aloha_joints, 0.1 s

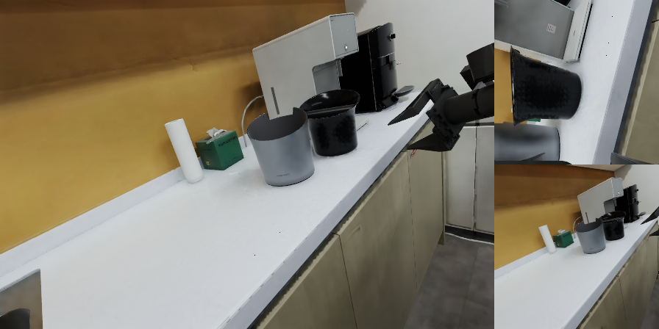R joints -33 90 37 35 -15 65, 401 -163 60, 91 -29 -31, -39 -25 -89, 74. Camera 204 451 279, 76 -57 -32, -65 -71 -28
[-0.576, 1.575, 0.638, 0.610, -0.256, 1.129, 1.00]

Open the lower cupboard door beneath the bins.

[-0.584, 1.697, 0.546, 0.753, -0.356, 1.177, 1.00]
